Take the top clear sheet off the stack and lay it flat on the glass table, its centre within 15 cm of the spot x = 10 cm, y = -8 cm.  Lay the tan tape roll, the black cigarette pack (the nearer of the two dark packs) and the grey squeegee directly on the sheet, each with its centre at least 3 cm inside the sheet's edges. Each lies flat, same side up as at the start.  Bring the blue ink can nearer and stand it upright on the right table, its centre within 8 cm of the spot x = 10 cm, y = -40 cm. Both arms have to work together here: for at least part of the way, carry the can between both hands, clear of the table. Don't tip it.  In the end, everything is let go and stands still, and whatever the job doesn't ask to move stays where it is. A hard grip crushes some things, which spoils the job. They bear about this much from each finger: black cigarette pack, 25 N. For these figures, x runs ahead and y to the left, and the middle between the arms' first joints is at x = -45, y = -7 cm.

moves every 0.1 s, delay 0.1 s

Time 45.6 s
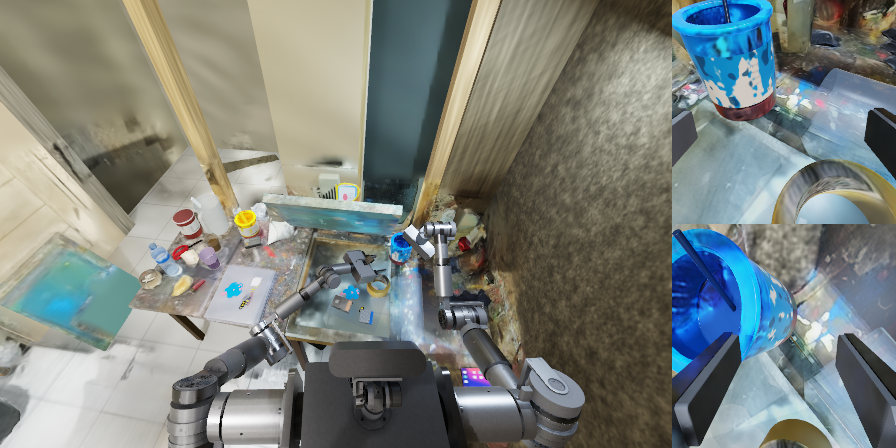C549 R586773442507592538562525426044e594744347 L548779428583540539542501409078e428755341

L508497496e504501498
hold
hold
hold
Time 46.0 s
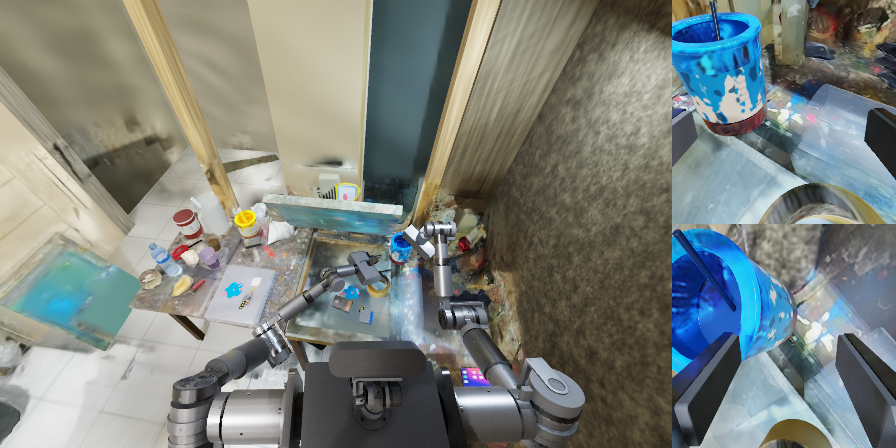C549 R586773442507592538562525426044e594744347 L551778427584537539542500409078e430755340

hold
R497501502500505502500
R495501504499510504500
R491502505499513506500
R489501506499515507500
R488502506498516508500
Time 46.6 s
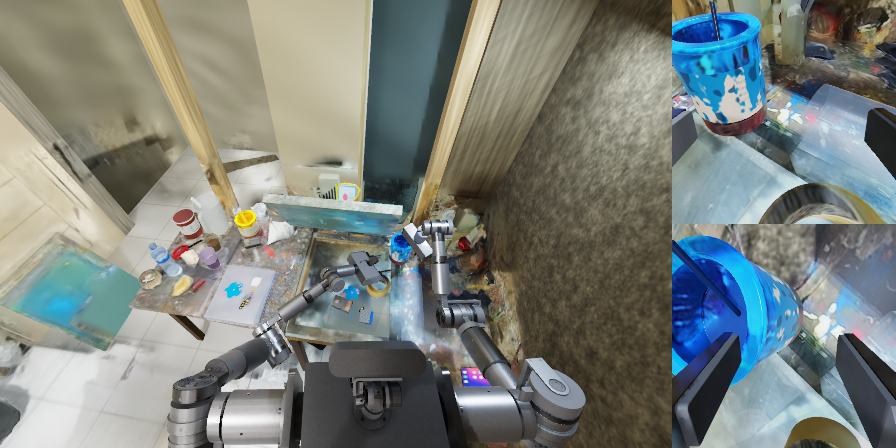C549 R584774443507593536550528418044e592742348 L551778427584537539542500409078e430755340

R488501507498516508500
R490501506499515507500
R491501505499513506500
R494506505499507504500
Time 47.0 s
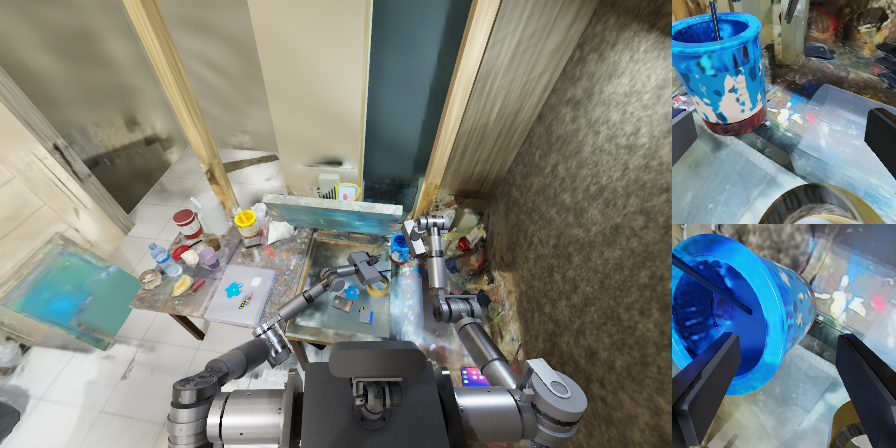C549 R580774445506594532525530408044e589737350 L551778427584537539542500409078e430755340

R498510505
R500513505500501500500
R499509503
R500509502
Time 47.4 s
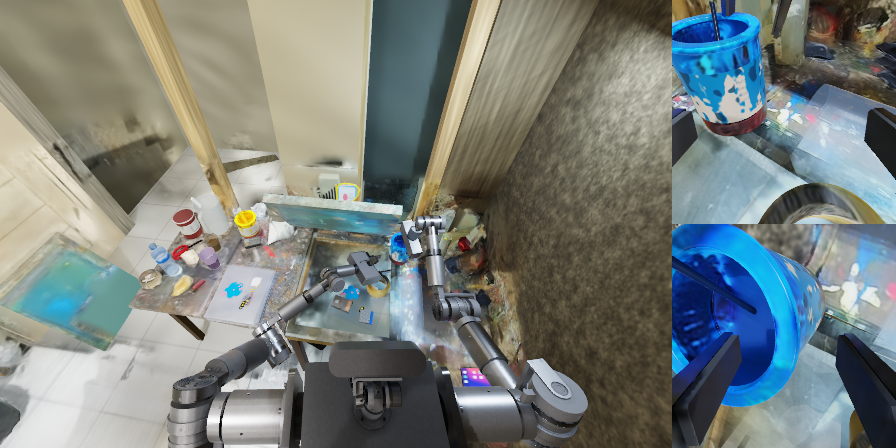C549 R578778448505595532518530406044e588735351 L551778427584537539542500409078e430755340

R501512503
R501514503
R501510503
R501510503
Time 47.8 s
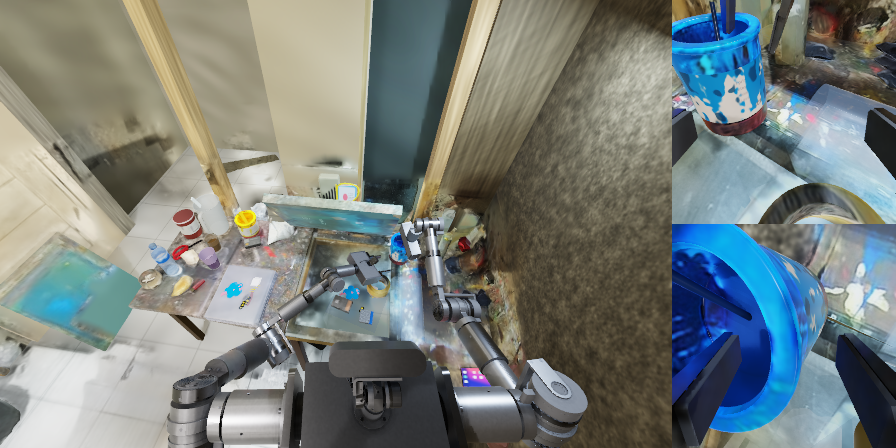C549 R579782449505595532518531407045e588735351 L551778427584537539542500409078e430755340

R501513504
R501514504
R501509502
R501504500500501500460
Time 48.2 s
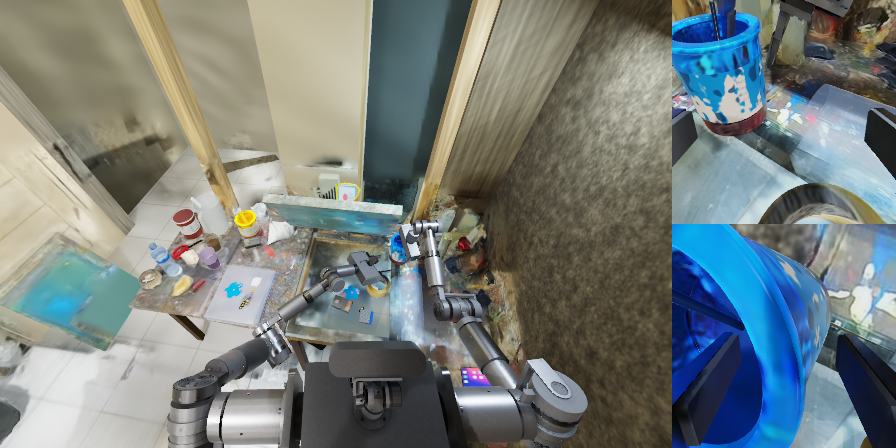C549 R579787451505595532518530406045e589735351 L551778427584537539542500409078e430755340

R500501500500501500460
R500500500500500500476
R500500500500500500486
R500501500500500500486
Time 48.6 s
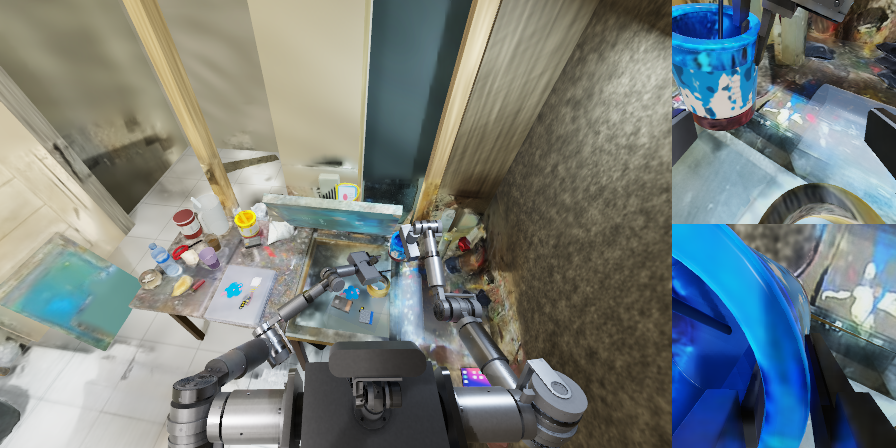C549 R579788451505595532517530406014e589735351 L551778427584537539542500409078e430755340

R500500500500500500486
R499490493498498500490
R498481487496497499490
R497477484495494499490
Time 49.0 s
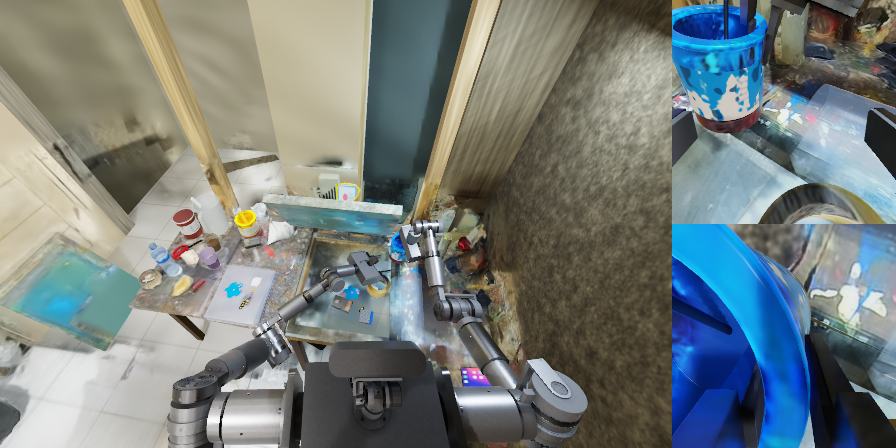C549 R579787448505596528519527406014e589735351 L551778427584537539542500409078e430755340

R496476482494491499490
R496476481495491499490
R496477483495491498490
R498487491498495499490
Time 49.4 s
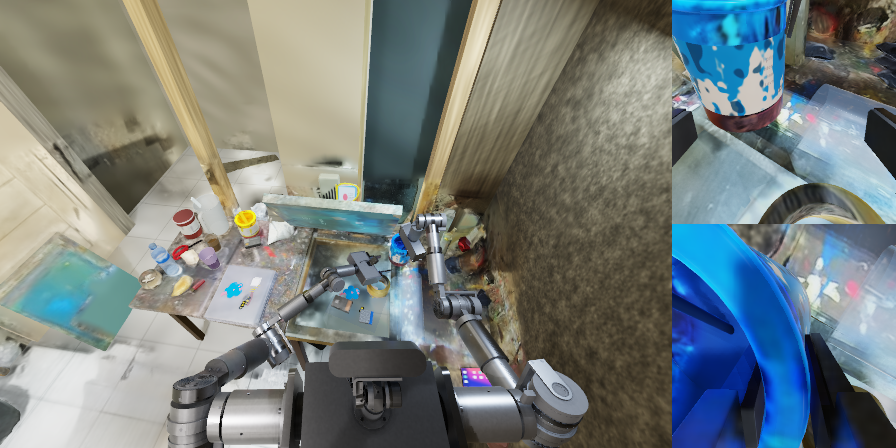C549 R578777440504598520531518407014e589733352 L551778427584537539542500409078e430755340

R499496499
hold
hold
hold
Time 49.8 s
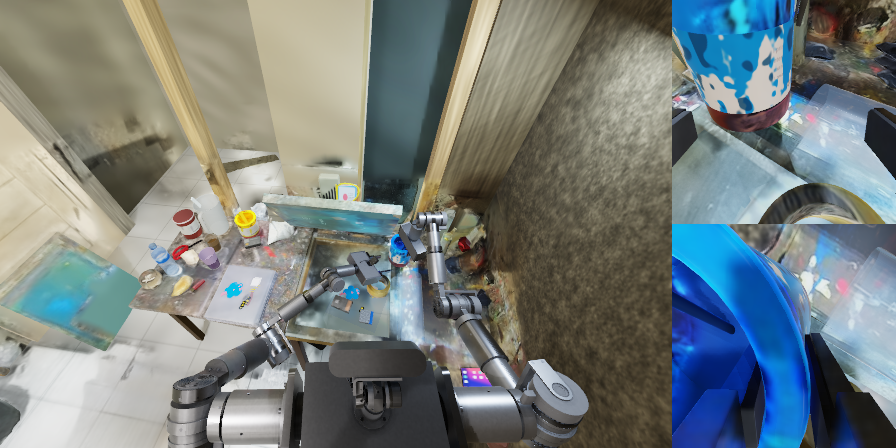C549 R578775438503598520534517408014e588733352 L551778427584537539542500409078e430755340

hold
R500499500499498500490e501498501
R501498499499494500490e502499501
R501497497499488500490e504502500
R501496495499483500490e505502500
R502496494499480500490e506503500
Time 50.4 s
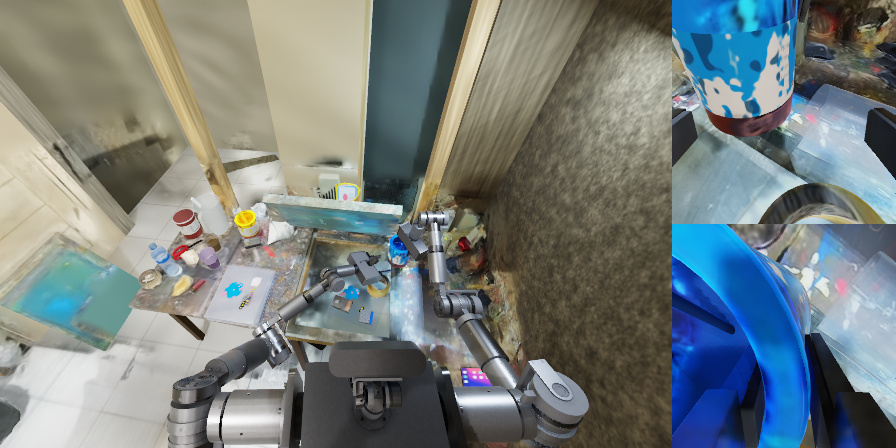C549 R577774437501598518547516413014e589732352 L551778427584537539542500409078e430755340

R503495493499476500490e508503500
R503494493499475500490e508502501
R503494493500475501490e508502500
R503494493501476501490e508503500
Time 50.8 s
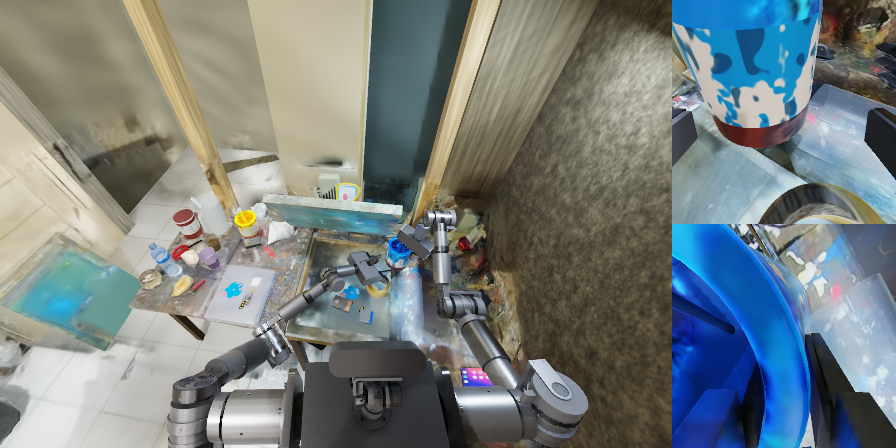C549 R577772435495598517572515432014e592734352 L551778427584537539542500409078e430755340

R503494493501478501490e507503500
R503495494501481500490e506502500
R502496495501487500490e505501500
R502498497500492500490e503501500
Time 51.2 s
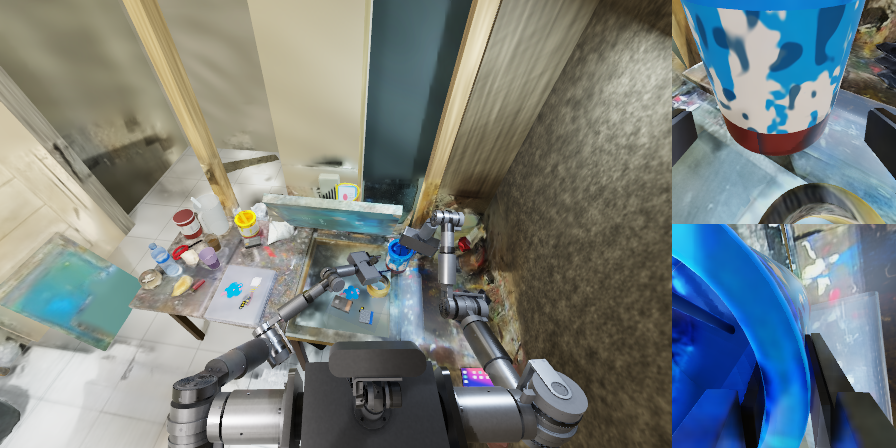C549 R578769432487598515591518462014e594735352 L551778427584537539542500409078e430755340

R502499499500497500490e502500500
hold
hold
hold
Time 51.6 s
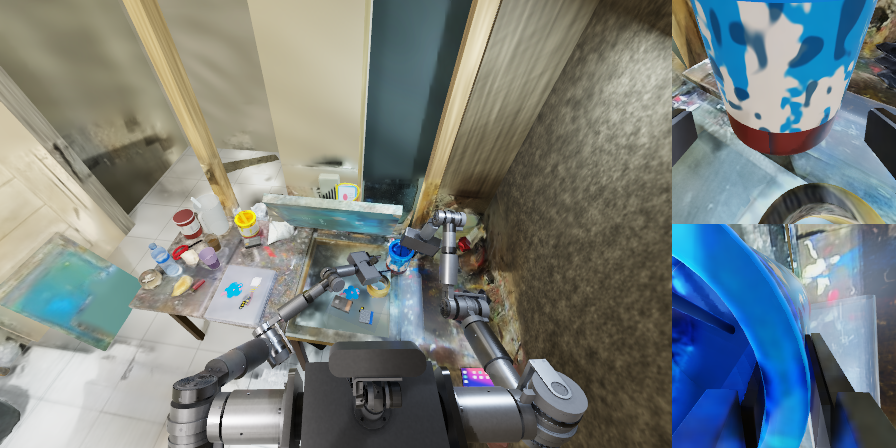C549 R579769431487598515593518466014e595735352 L551778427584537539542500409078e431755340

hold
L510501504e509494504
L529502509e526481510
L533499509e530478511
L519497504e517488506
L506498501
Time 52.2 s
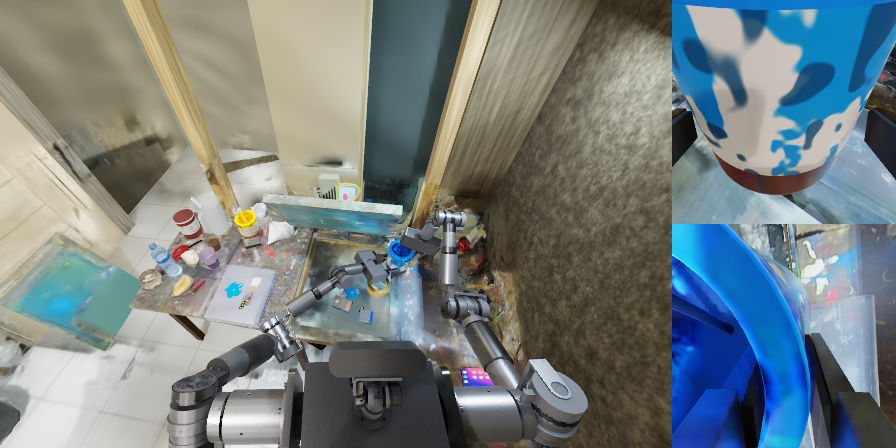C549 R579769431487598515592517466014e595735352 L560780430584538539543500410078e438750343

hold
hold
hold
L500499499500500500495
L501499499500500500495
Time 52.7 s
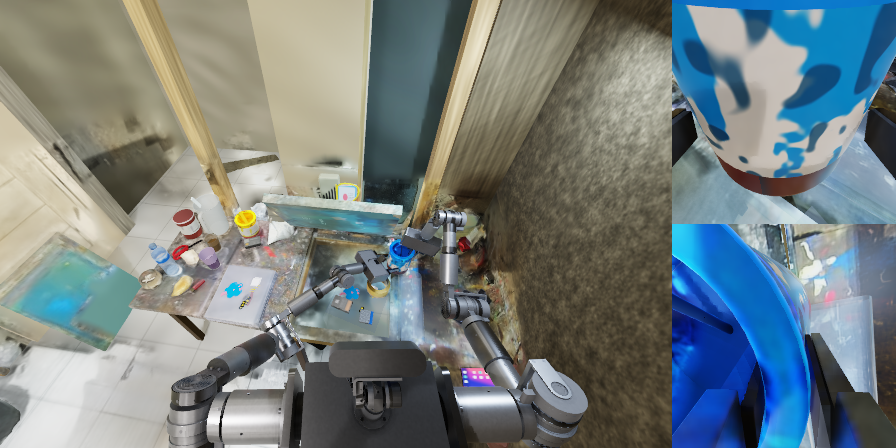C549 R580769431487598515592517466014e596735352 L560780430584538540543500410077e439749343

L501500500501500500493
L501499500501500500495
L501499499500500500493
L501499499500500500507
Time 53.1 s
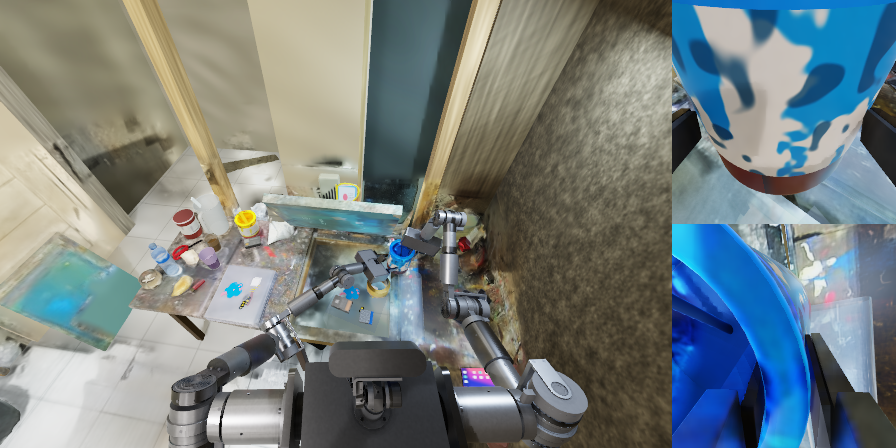C549 R580769431487598515592517466014e596735352 L560780430583538540543501410074e439749343

hold
R501495494 L505492493
R503490489 L508486487
R504494488 L509490485
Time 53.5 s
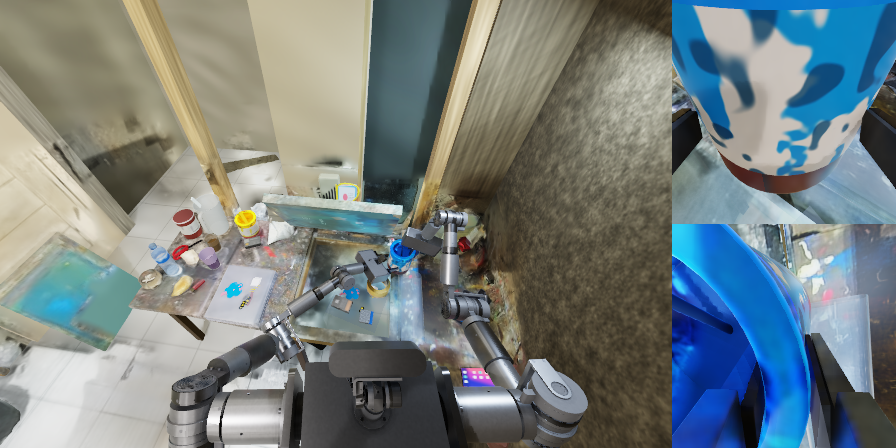C549 R580767430487598515593517466014e596736352 L561778429583538540543501410073e439750342

R504499487 L509496485e497504498
R505501486 L508498485e497504498
R504501487 L507500485
R504501487 L508498485
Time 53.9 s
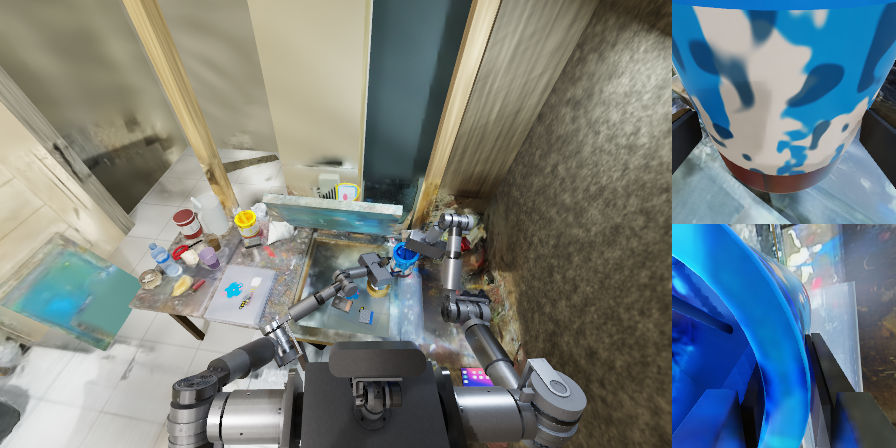C549 R583766424487598515593517466014e597739350 L563777423583538540543501410073e439753340

R503501491 L506499489
R503501491 L506498489
R503500488 L507498487
R504501487 L508498485
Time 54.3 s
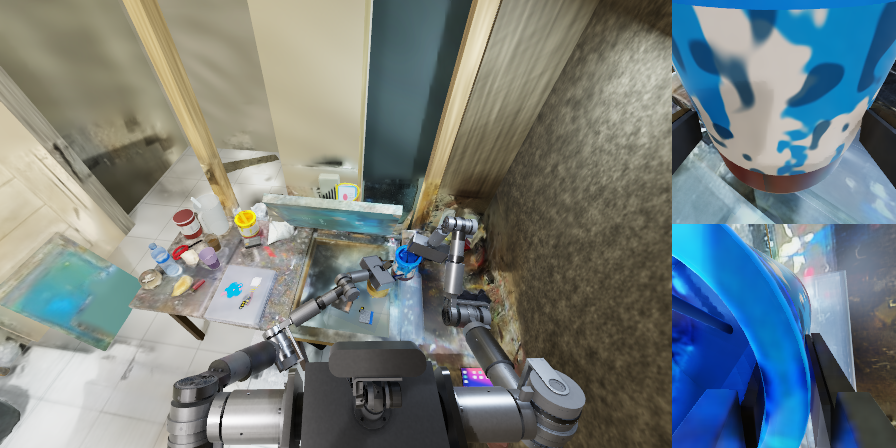C549 R585766420487598515593517466014e598742348 L565777419583538540543501410073e440756337

R505501487 L508499485e500505495
R505501486 L508499485e500505495
R503501490 L506499488
R502501490 L507498488
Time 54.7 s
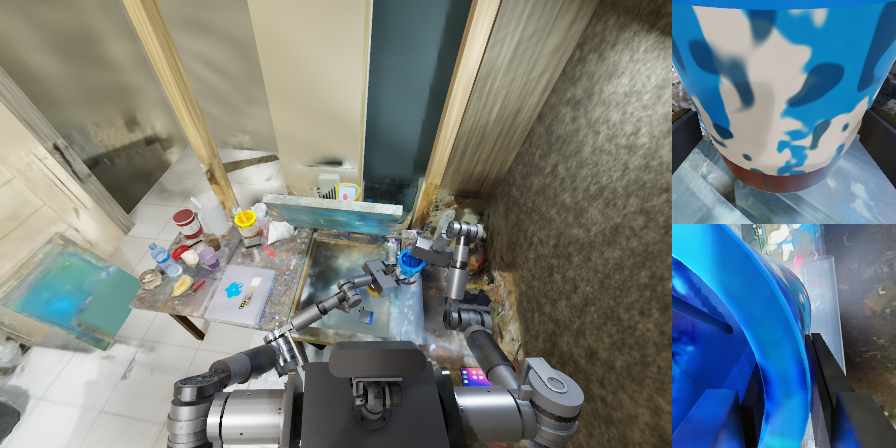C549 R587766415487598515593517466014e599746346 L567777414583538540543501410073e441758334

R503500488e496506495 L507498487
R504501488e496506494 L507499486
R502501489 L507499487
R502501490 L507499488
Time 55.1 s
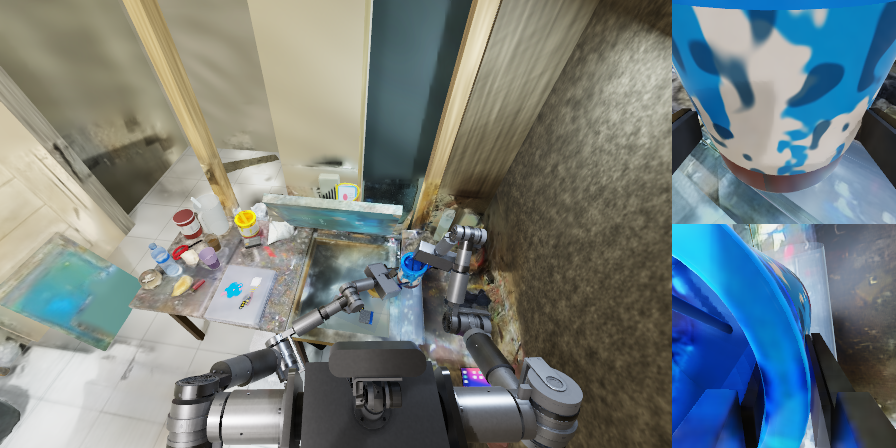C549 R589766411487598515593517466014e598748344 L569777410583538540543502410073e442760331

R502500491 L506498489
R501500493 L505498491e499501499
R505491486 L508488484e502502496
R508481477 L511478476
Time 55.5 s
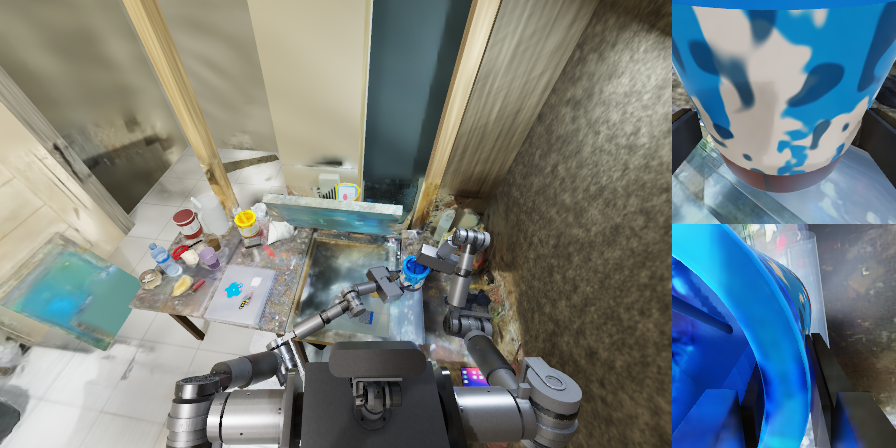C549 R591765406488598515593517466014e600750343 L571776405583539540543501410073e443762329

R505487486 L509484483
R501496498 L505495493
L502499498
L502498498
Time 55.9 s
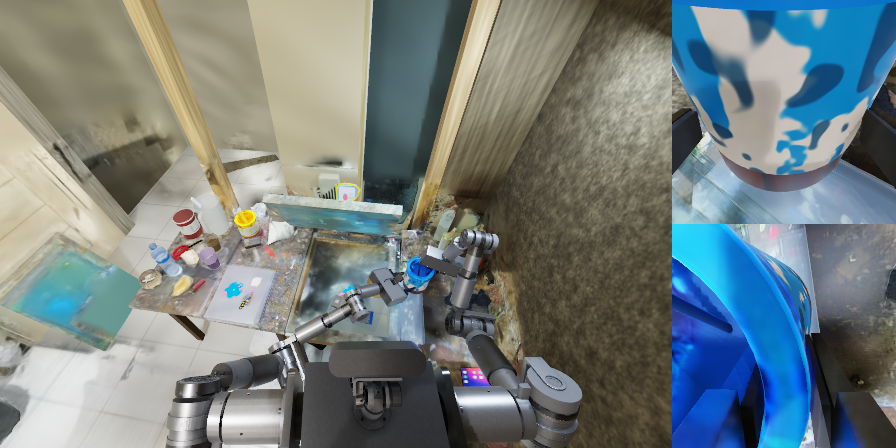C549 R593761401487598515593517466014e601750343 L573772401583539540543502410073e445763326

L502497498
L502498498
L502498498
L502498498
L502498498500501499514
L502498498500501499507
L502498499
L502499499
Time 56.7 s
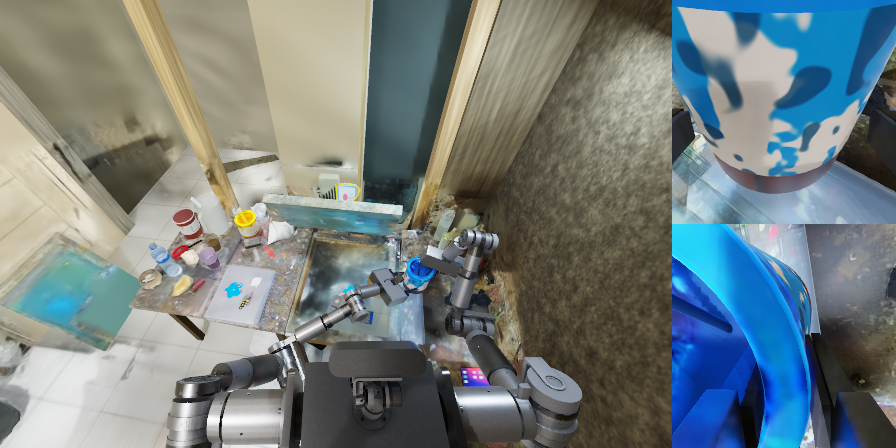C549 R593761401487598515592517465014e601750343 L573772400584538540543500410080e444763326

hold
L501499499
L494492495
L486486491
L478480489
L474477488
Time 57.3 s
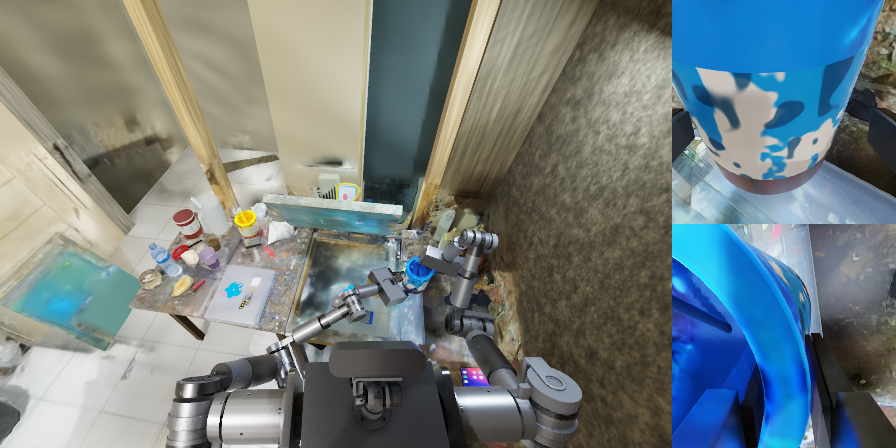C549 R592761401487598515593518467014e601750343 L570766397584537539542501409081e442764326

L476481489
L479484491
L488492495
L497498499
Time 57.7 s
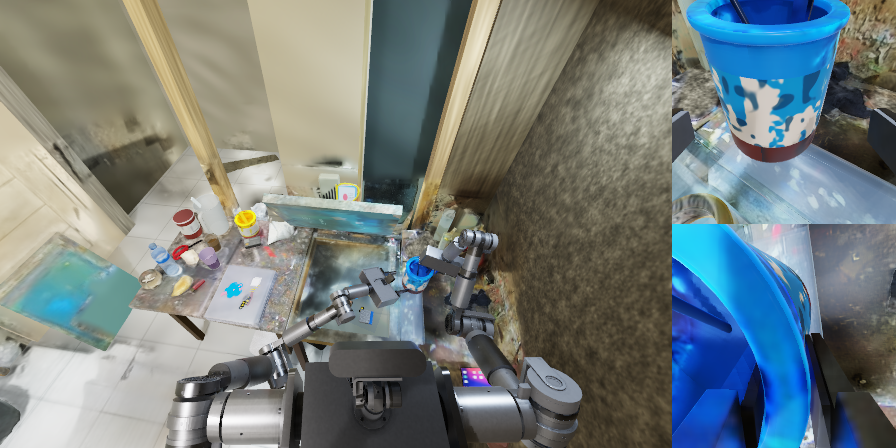C549 R592761401487598515593518467014e601750343 L561759393584537539542501409081e435766326

hold
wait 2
R505500503e499499500
R520501509502500501490e497497501
R537504514e495495502
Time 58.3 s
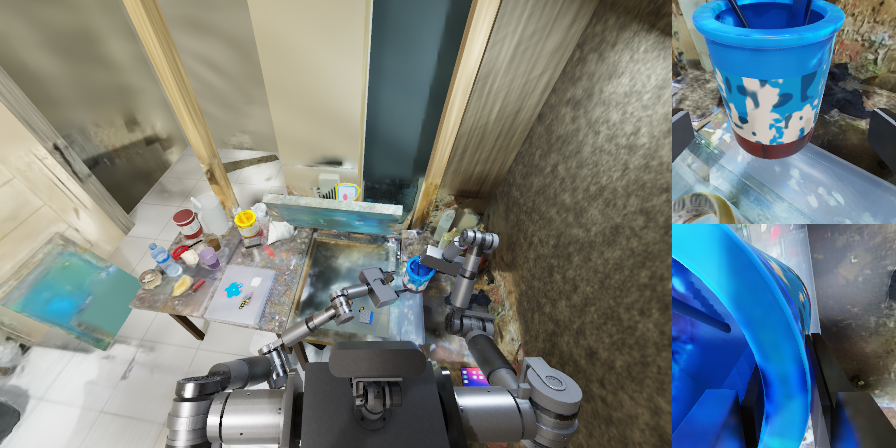C549 R594761402487598515593518467014e600749344 L561758393584537539542501409081e435767326

R549510512e495494503
R549516506e495494502
R542518500498500500490e495495502
R526514497e497497501
